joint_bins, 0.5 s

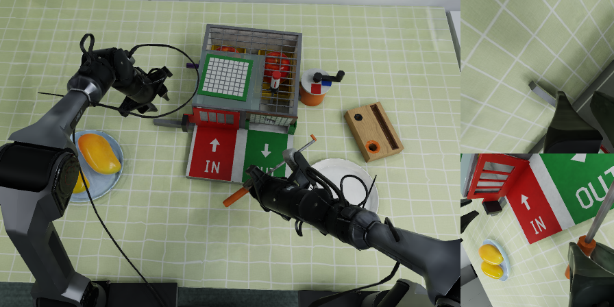R joints 46 84 -34 73 2 14, 235 -38 80, 41 50 -77, -48 -59 -64, 17. L joints -10 114 -87 -16 51 -39, 444 190 76, 22 -24 -95, 59 -74 33, 32. Camera -6 0 850, 38 2 -92, 4 -100 0

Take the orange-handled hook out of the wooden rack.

142 127 125 63 169 213 0 131 150 99 107 132 98 81
